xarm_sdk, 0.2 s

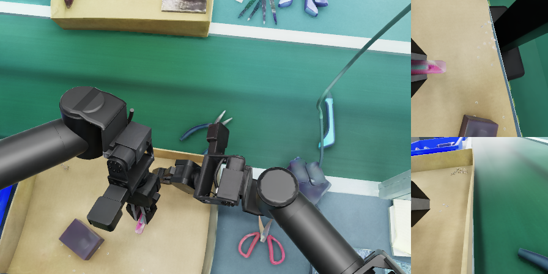R 337 146 54, 9 82 -56, -12 -55 -82, 0. L 242 161 78, -44 -4 -90, 19 97 -14, 18. Camera 155 11 860, 34 4 -94, 11 -99 0
right.set_servo_cartesian([337.1, 146.2, 54.1, -124.4, 2.7, -7.9])
right.set_gripper_position(0)
left.set_servo_cartesian([242.3, 160.5, 78.4, -171.1, -24.6, 165.2])
left.set_gripper_position(141)

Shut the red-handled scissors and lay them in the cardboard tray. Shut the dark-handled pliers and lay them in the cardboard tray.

right.set_servo_cartesian([338.3, 142.4, 58.3, -124.3, 3.2, -7.0])
right.set_gripper_position(102)
left.set_servo_cartesian([241.9, 160.5, 78.2, -171.1, -24.6, 165.2])
left.set_gripper_position(0)
